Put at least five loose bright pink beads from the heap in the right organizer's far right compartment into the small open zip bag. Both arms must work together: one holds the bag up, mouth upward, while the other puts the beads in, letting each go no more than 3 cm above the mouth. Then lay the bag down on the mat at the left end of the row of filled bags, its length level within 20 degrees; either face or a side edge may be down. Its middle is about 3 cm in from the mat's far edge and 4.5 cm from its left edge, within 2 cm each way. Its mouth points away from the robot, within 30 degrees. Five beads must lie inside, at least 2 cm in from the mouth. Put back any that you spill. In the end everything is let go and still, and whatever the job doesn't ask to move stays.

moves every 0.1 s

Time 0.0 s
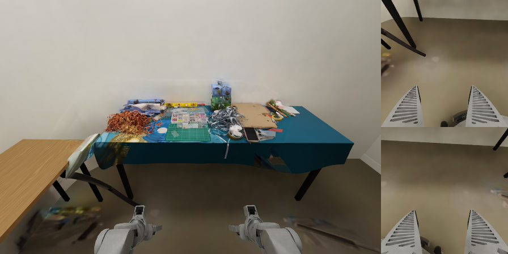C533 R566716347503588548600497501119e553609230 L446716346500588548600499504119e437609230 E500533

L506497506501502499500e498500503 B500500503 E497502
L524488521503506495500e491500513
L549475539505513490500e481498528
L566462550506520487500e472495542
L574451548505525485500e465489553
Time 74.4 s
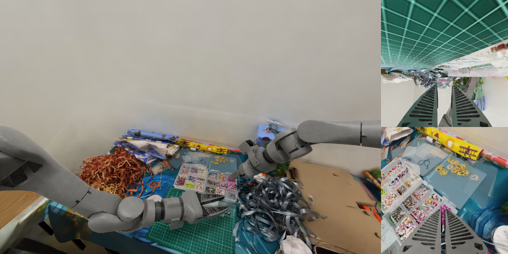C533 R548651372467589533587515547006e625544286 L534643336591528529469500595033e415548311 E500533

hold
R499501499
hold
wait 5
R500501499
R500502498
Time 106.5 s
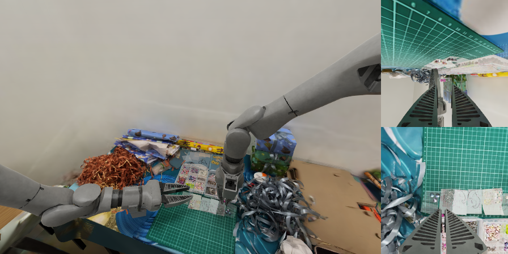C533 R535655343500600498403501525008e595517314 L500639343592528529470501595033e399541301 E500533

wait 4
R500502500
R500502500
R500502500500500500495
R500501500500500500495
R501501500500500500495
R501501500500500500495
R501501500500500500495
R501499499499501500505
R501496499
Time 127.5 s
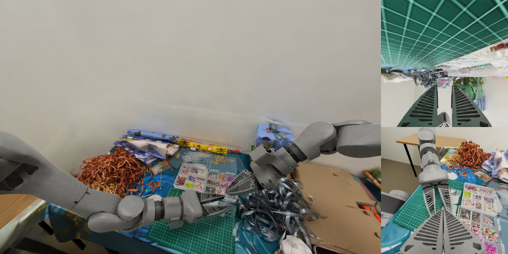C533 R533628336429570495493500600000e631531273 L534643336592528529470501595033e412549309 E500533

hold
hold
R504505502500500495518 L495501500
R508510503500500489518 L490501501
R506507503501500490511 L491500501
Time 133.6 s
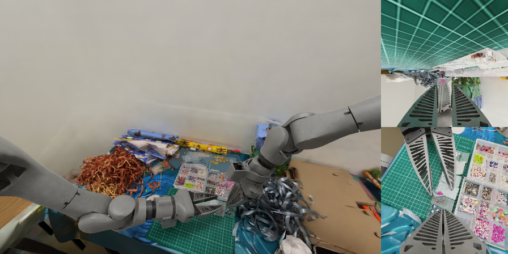C533 R538651338466594497493500600000e620522294 L528643336592528529470501595033e409548307 E500533

hold
hold
hold
R501498500500499500505
R501495500
R500489500
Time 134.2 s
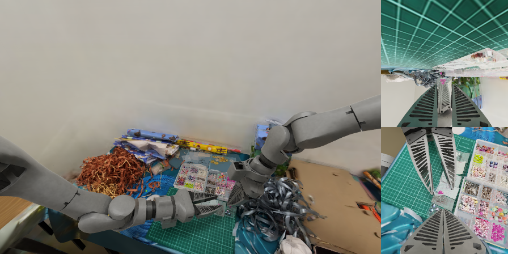C533 R538650338466594497493500600000e620521294 L528643336592528529470501595033e409548307 E500533

R499486501
R500485501
R500485501
R500485501
R501485501
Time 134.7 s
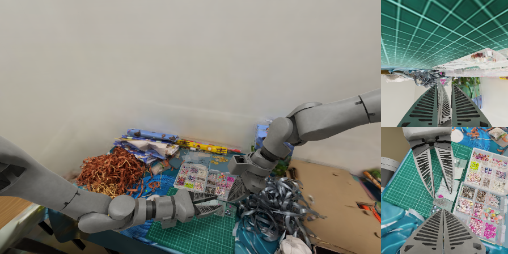C533 R538643338466594497492500600000e621518292 L528643336592528529470501595033e409548307 E500533

R501484501
R501490501
R501497500
hold
hold
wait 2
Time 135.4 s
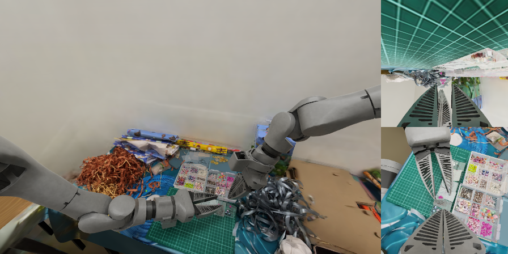C533 R538640338466594497492500600000e621516291 L528643336592528529470501595033e409548307 E500533

hold
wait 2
R500504500498504498514
R501508500497507496510
R501510501497506495506
R501510500497505496500
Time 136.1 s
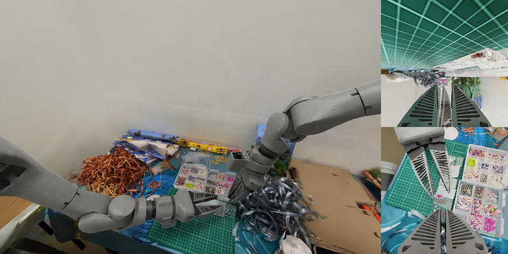C533 R538642338470595496501504600010e619516295 L528643336592528529470501595033e409548307 E500533

R500509500497505497500
R500508500497505497500
R501508501498504497500
R501507501498504497500
R500506500498504498500
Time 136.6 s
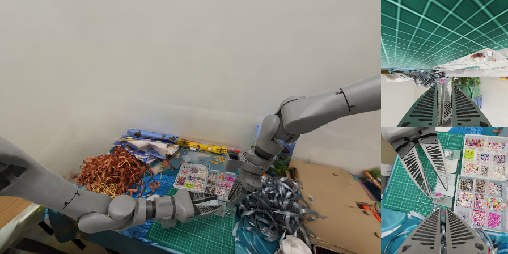C533 R539645338474596495510508599010e615517299 L528643336592528529470501595033e409548307 E500533

R499506500498503498500
R499506500499503498500
R499505501499503498500
R499504500499502498500
R499504501499502499500
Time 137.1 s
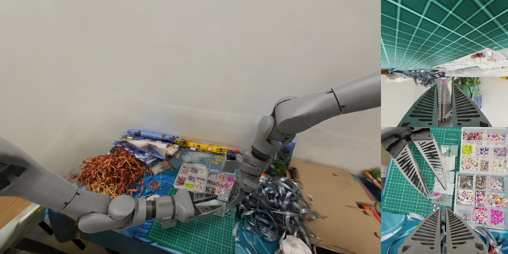C533 R539647338477597494515510598010e613518301 L528643336592528529470501595033e409548307 E500533

R499503501
R499503501499502499500
R499503501498503498500
R499504501498503497500
R499505501498503497500
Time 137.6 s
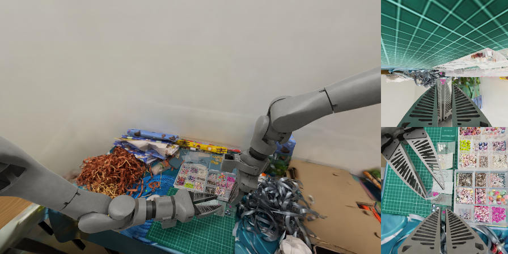C533 R539648338480598492521512597010e611518303 L528643336592528529470501595033e409548307 E500533

R499505500498504498500
R499504500498504498500
R499504501498503498500
R499504501498503498500
R499503501499503498500
